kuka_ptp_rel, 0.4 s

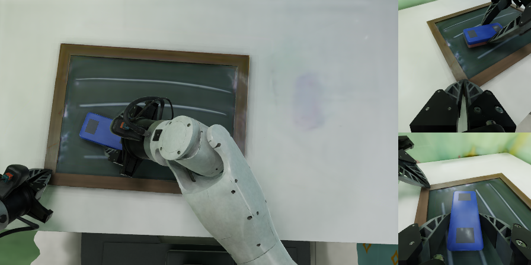R joints -88 -96 56 -98 -43 43 59, 326 175 30, 19 68 -71, 96 -28 -1, 57. L joints 131 -75 -124 -124 16 32 -65, 242 310 24, 49 -31 -81, -54 -84 -1, 0. Camera 155 2 960, 19 1 -98, 4 -100 0

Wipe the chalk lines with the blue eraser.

R: PTP_REL {A1 -2.56, A2 7.86, A3 3.99, A4 -8.74, A5 1.68, A6 -2.54, A7 8.36}
R: GRIP(16.1)
